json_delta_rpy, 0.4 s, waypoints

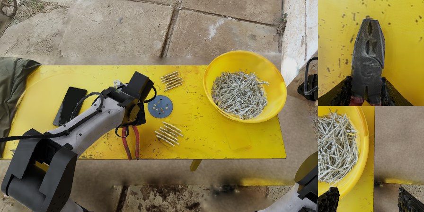R 400 -400 171, 40 22 -89, 8 -98 -21, 62. L 324 123 45, 28 10 -96, 23 -97 -4, 31. Camera 1 1 854, 42 3 -91, 8 -100 0

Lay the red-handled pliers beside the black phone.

{"right": {"position": {"x": 0.2, "y": -0.1, "z": -0.1}, "grip": 0.66}, "left": {"position": {"x": 61.9, "y": 84.4, "z": 23.3}, "rotation": {"roll": -1.3, "pitch": -1.9, "yaw": -16.4}, "grip": 0.00}}
